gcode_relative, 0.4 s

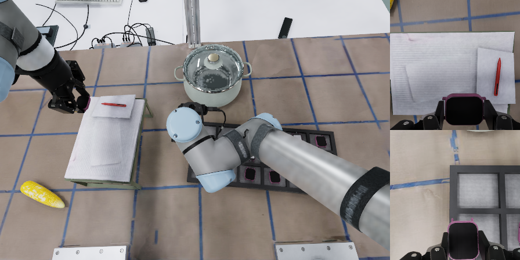R 452 5 104, 24 -3 -97, -10 -99 0, 38. L 502 309 315, -1 0 -100, 100 -8 0, 51. Camera 178 -25 813, 41 4 -91, -2 -100 -5

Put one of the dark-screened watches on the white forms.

T1 G91 G1 X17.9 Y58.6 Z45.3 A0.0 B0.0 C0.0 S19.3
T2 G91 G1 X0.0 Y0.0 Z0.0 A0.0 B0.0 C0.0 S19.0
